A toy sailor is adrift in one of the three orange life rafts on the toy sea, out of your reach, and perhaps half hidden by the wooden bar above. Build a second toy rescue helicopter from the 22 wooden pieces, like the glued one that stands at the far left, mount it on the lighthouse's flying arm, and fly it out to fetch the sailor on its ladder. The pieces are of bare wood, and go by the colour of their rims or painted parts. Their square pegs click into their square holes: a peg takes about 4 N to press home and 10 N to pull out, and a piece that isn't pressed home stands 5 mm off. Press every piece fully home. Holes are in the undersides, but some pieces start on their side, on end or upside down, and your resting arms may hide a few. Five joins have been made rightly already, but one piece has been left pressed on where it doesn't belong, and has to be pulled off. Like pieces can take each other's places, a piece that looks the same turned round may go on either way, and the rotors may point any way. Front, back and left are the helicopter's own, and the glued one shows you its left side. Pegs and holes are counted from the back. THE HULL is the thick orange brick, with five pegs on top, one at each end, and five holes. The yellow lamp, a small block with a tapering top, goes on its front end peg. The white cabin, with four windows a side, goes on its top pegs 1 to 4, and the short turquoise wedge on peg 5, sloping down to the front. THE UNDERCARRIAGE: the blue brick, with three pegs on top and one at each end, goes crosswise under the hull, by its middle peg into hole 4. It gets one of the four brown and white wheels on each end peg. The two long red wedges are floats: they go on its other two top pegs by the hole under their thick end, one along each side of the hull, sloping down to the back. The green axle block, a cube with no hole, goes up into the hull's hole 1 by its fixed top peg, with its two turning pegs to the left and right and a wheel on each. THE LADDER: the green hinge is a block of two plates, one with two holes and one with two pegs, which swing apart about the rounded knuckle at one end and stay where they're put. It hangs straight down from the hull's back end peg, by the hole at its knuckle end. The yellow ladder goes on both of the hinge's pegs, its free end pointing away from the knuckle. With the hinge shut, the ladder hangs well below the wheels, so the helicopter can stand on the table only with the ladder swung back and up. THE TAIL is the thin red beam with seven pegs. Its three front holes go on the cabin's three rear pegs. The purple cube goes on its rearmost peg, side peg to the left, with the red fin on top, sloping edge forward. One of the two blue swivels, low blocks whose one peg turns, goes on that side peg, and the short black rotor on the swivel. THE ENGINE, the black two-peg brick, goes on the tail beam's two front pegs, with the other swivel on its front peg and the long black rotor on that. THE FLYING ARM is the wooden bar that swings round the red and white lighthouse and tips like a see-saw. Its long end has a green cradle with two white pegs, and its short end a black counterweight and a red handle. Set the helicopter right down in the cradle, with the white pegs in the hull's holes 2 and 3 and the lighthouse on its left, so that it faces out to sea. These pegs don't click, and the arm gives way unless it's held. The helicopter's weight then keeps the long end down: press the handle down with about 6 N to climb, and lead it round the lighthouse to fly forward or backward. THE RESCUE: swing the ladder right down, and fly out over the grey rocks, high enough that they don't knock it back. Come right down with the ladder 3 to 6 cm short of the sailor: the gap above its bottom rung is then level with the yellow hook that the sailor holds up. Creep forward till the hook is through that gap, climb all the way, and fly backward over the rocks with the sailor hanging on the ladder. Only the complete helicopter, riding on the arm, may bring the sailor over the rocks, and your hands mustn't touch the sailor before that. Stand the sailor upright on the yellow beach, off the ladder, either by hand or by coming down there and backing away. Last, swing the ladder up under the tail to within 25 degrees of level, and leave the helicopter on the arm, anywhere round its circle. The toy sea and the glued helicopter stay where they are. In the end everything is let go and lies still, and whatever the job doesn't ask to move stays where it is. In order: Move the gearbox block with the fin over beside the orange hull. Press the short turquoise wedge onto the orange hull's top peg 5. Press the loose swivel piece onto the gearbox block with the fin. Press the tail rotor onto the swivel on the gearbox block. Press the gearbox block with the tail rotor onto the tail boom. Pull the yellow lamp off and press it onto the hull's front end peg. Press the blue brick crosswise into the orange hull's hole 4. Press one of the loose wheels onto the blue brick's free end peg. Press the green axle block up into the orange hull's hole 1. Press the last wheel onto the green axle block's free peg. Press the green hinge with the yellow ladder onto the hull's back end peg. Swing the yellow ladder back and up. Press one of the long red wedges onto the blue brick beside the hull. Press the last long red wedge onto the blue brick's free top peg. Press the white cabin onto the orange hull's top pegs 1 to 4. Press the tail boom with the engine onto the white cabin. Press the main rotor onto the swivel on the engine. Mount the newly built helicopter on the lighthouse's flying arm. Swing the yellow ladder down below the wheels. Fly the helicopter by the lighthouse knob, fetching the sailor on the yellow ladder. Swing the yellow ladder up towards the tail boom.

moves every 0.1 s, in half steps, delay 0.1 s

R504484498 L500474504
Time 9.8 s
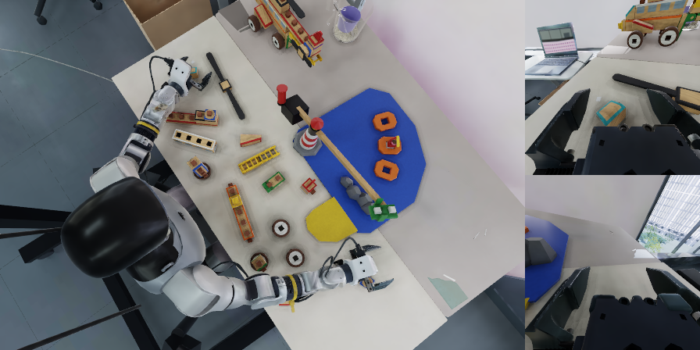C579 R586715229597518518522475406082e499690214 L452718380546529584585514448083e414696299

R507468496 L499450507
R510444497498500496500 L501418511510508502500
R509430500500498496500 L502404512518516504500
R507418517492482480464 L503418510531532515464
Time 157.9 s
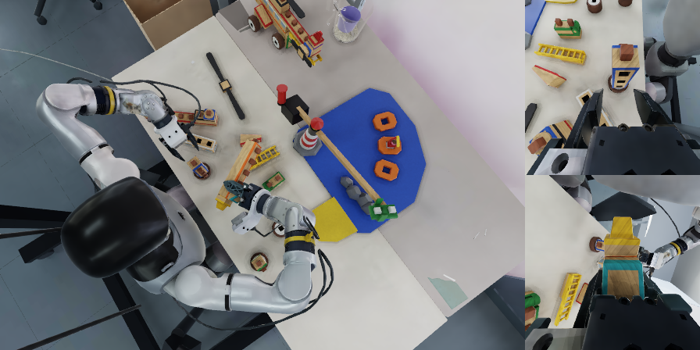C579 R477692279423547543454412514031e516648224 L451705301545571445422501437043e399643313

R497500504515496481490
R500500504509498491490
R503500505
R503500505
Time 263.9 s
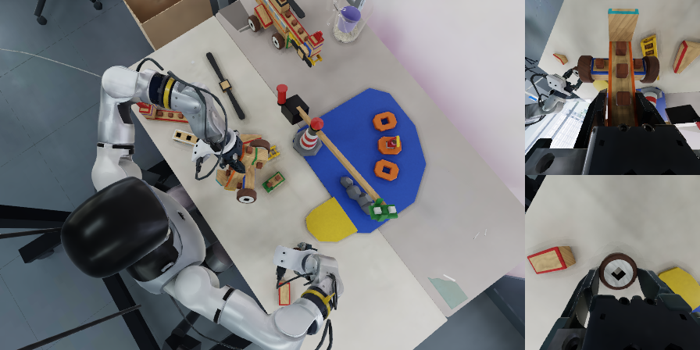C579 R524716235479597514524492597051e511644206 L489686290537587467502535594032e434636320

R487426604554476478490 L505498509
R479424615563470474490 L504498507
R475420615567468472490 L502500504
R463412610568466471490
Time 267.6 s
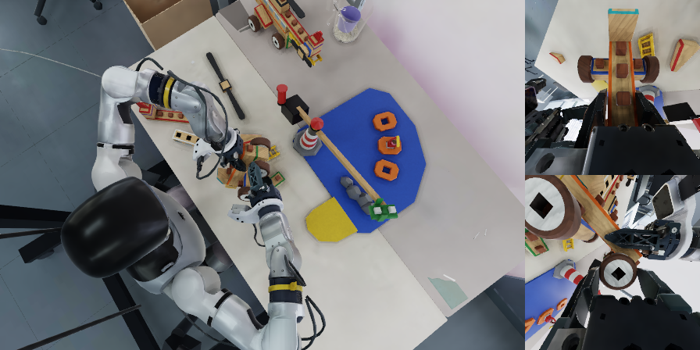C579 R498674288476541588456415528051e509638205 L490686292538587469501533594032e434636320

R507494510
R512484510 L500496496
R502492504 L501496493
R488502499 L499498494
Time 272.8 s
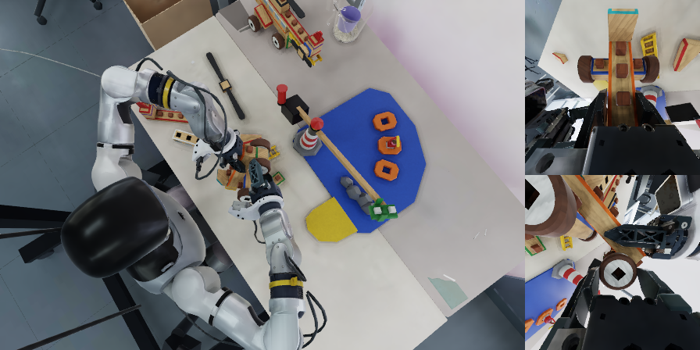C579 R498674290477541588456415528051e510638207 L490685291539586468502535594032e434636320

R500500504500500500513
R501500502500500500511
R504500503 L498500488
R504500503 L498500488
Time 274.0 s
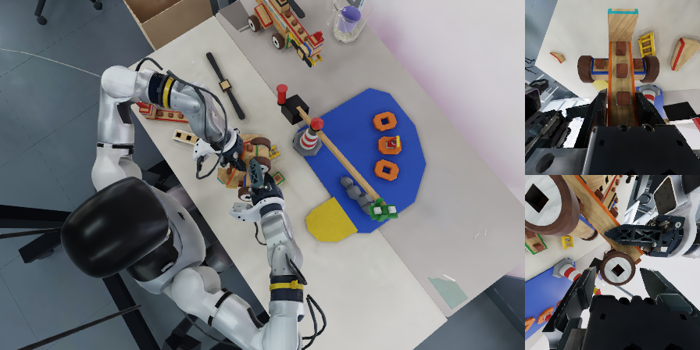C579 R500673287478540589456415528063e508638203 L490686291539587468501534594032e434636320

R509478448
R504484464
R498494483
R494502497 L497498515510502497490
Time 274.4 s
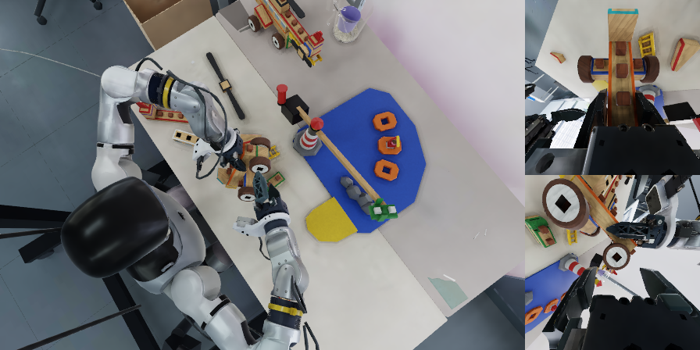C579 R501670280478540589456415527063e504638197 L490686291539587468501534594032e434636320

L493496531520502496490
L491492552534504491490
L491490561540504490490
L488490576546502489490
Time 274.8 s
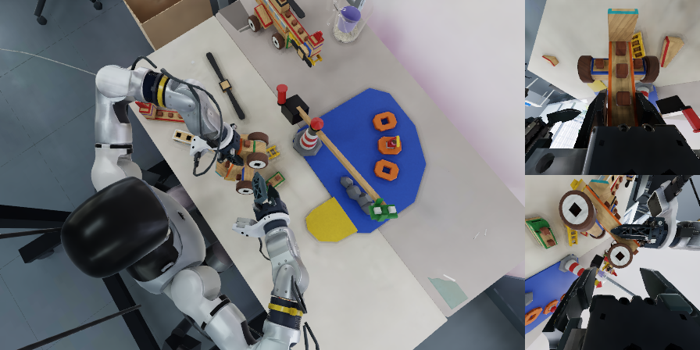C579 R501670280477541588455415528063e504638197 L488684298541589480503521598032e430635320

L487490583550502487490
R500508504491504491500 L485492592554502487490
R500516509480508483500 L485490596557502488490
R498532522466514479500 L487488595557502488490
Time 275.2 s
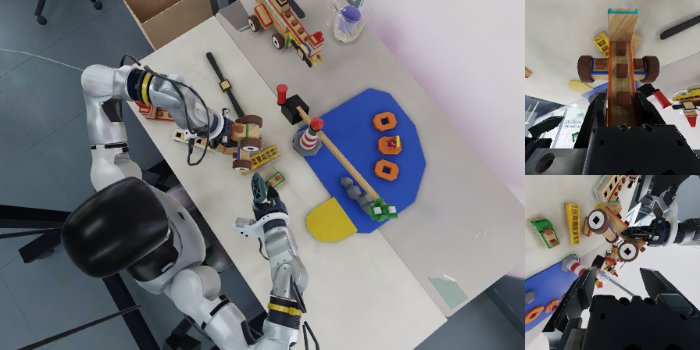C579 R501672280481547586451419533063e505637200 L485683311547588503505494600032e424635320

R493546531459518478500 L487488595555502489490
R496560536452520478484 L488490590552500491490
R503564537451522476484 L488490585548500493490
R504560538454524477490 L492490574544500493490
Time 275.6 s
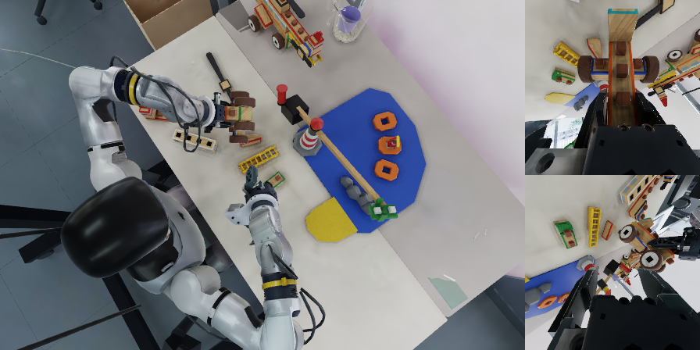C579 R498682286495572570443441557048e509634213 L481683326550582527504467594032e419636320

R505556536458524479500 L494488566539500493490
R503554537461524482500 L497488554533500494490
R500552534463524486500 L496490548529500496490
R495552534462524488500 L498492530520500496490
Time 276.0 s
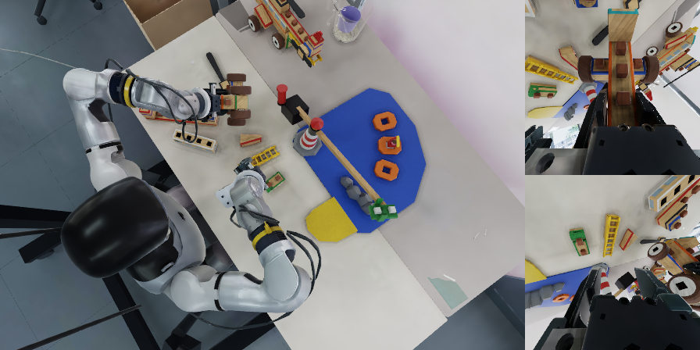C579 R495693293509587548442466574047e510633234 L479682334552576540503452588032e416637319

R494552535460522489500 L501492520514500497490
R497548533466520491500 L504492512510500497490
R501544531469518492500 L505494513508500498490
R501544524474516493500 L505494513508500498490
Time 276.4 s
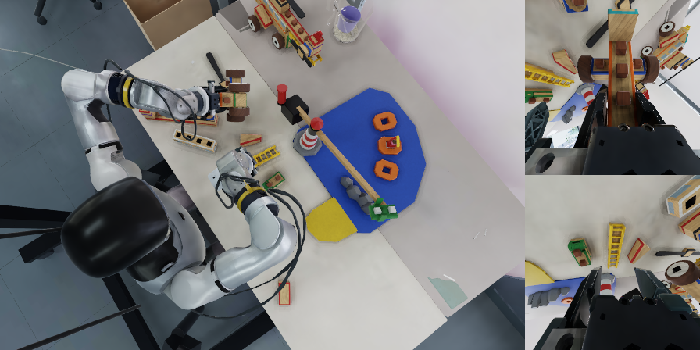C579 R492703298518595525448487584047e504638251 L479682335553574542503449586032e415637319

R502544521478514493500 L504494512508498498490
R511548512488510495500 L503494510
R518550509494506497500 L501496506
R521530505
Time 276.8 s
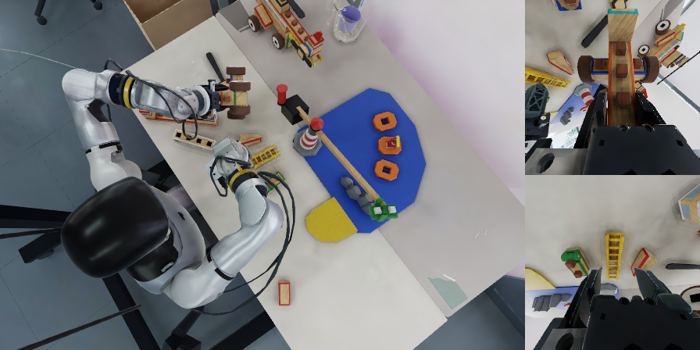C579 R491712300520597513452498588047e500643259 L480681336553573544503447585032e415637319

R517510507
R514498504
R511498503
R510498502
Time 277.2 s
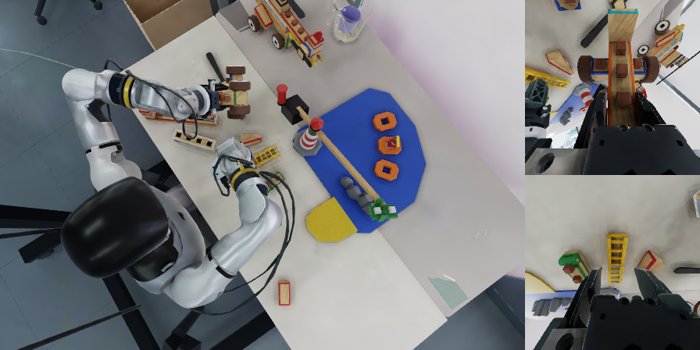C579 R492714300520597513452498588047e500646259 L480681336553572544502446584032e415637319

R510498502
R508498503
R505498502
R504498503
R503498501
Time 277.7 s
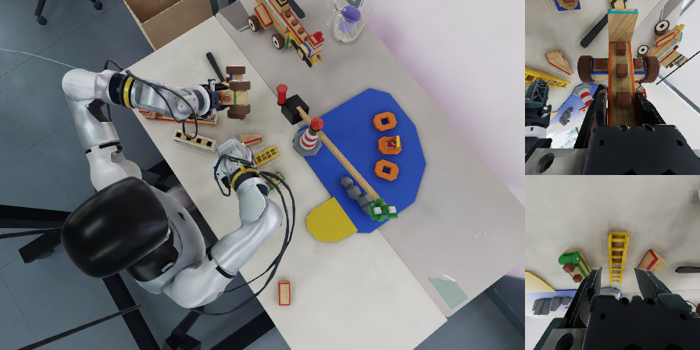C579 R492714301521597513452498588047e500646259 L480681336553572544502446584032e415637319

hold
hold
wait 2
R505516504502500499500
R510530506
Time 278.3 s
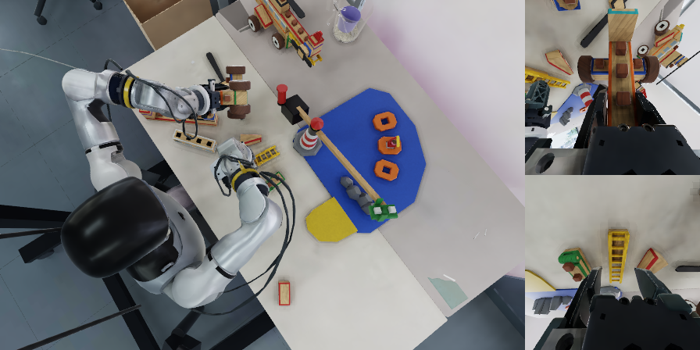C579 R493714301522597514452498588047e499646260 L480681336553572544502446584032e415637319

R510530506
R509528504501500497500
R507526505
R506528503502500499500
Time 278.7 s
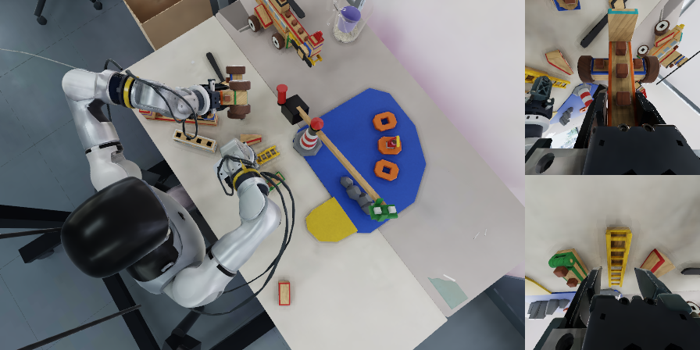C579 R494719302523596515452497588047e499649260 L480681336553572544502446584032e415637319

R508524503
R504516500
R503514501
R500516500
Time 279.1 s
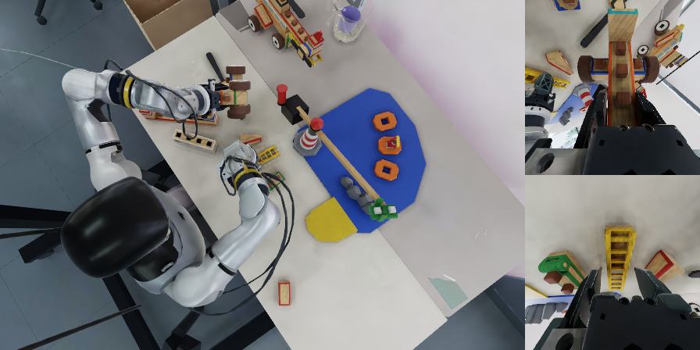C579 R496722303523596516453496588047e499652261 L480681336553572544502446584032e415637319

R500520500
R503520501
R500516500
R499510498
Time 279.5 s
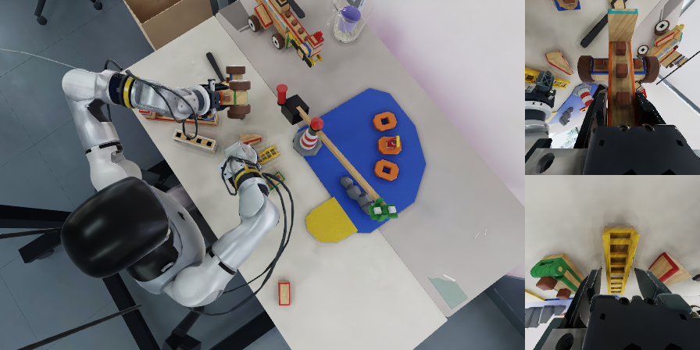C579 R496724303523596516453496588047e498653261 L480681336553572545502446584032e415637319

R497506499
R498504496
R498504496
R496504497
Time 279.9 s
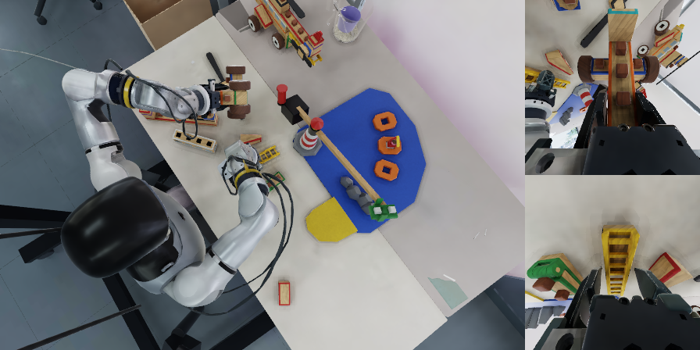C579 R496724303523596516453496588047e498654261 L480681336553572545502446584032e415637319

R498504496
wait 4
R499502498
R496504497502498499500
hold
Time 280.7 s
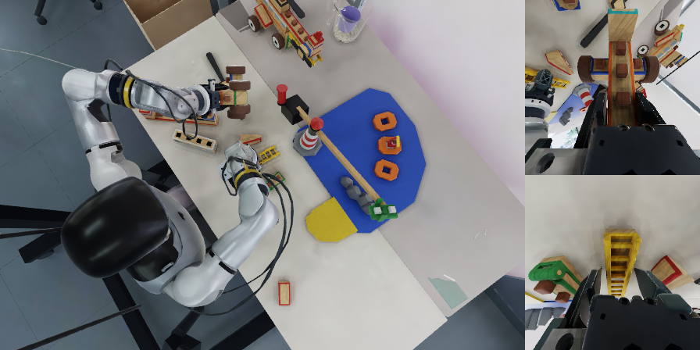C579 R496725303523596516452497588047e498654261 L480681336553572545502446584032e415637319

hold
hold
hold
hold
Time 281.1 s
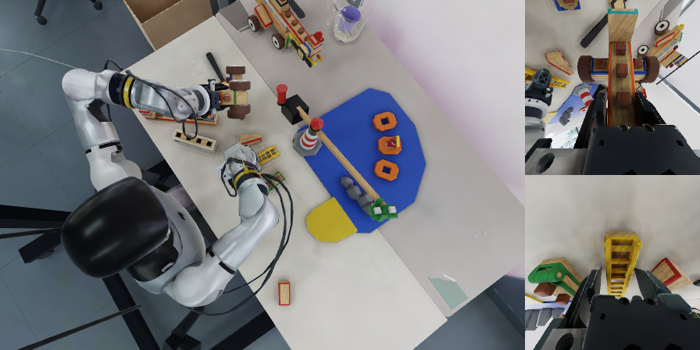C579 R496725303523596517452496587047e498654261 L480681336553572545502446584032e415637319

R503500501500500500460
R503500501500500500460
R500500500500500500467
R500500500500500500469
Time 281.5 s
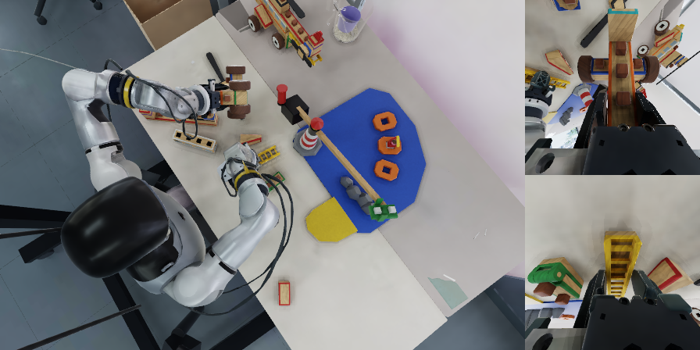C579 R496726303523596517452496587031e499654261 L480681336553572545502446584032e415637319

R500500500500500500469
R500500500500500500469
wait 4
R502470499496502502490
R505440497
R519418485496496505490
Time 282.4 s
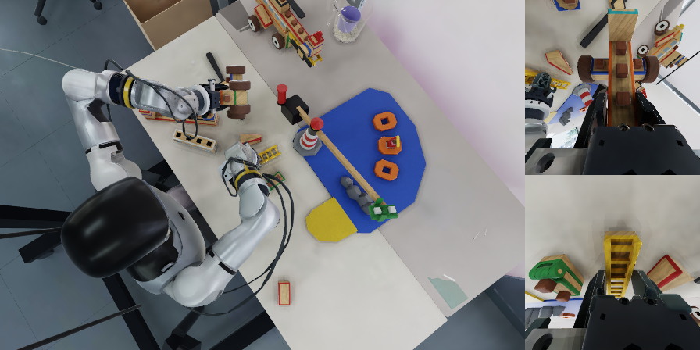C579 R498721303524596517452497588031e500651259 L480681336553572545502446584032e415637319

R531416473497488506490
R546428455497482506490
R549438447498476505490
R542464451499478503490
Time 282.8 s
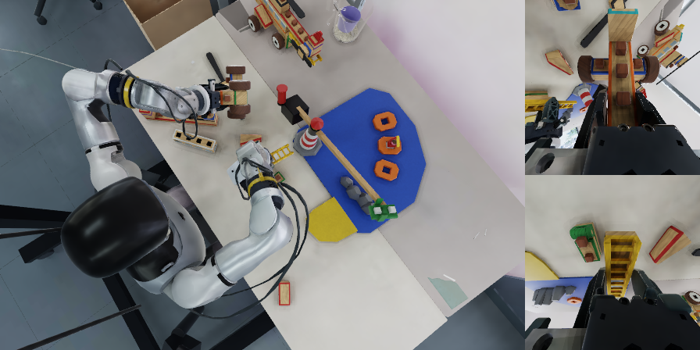C579 R507707296521596517447497585031e506641251 L480681336553572545502446584032e415637319

R532484458499480498490
R520498469499484498490
R518496479501490497490
R508506489499492498490
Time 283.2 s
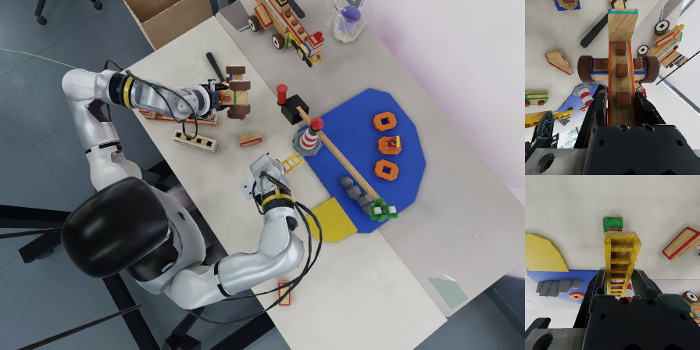C579 R512706289520596518440497580031e509638244 L480681336553572545502446584032e415637319

R501512497
R498516501
R500516500
R501514502
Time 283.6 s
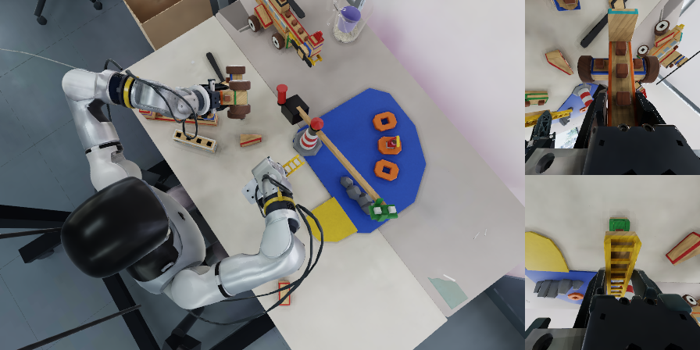C579 R513708288520596518438498579031e510638243 L480681336553572545502446584032e415637319

R501514502
R499512503
R501506502
hold
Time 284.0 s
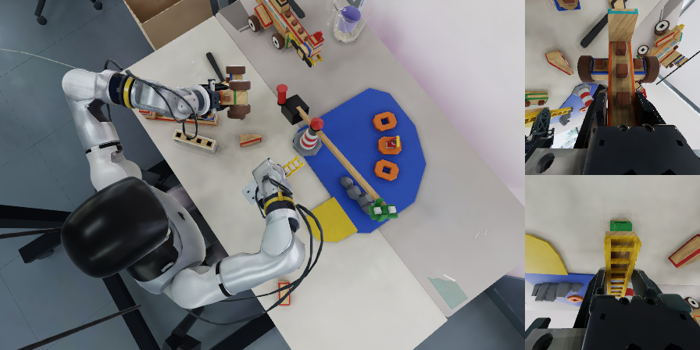C579 R513710288520596518438498579031e510640244 L480681336553572545502446584032e415637319

hold
hold
R499504507
R500510509502502499490
R498514510
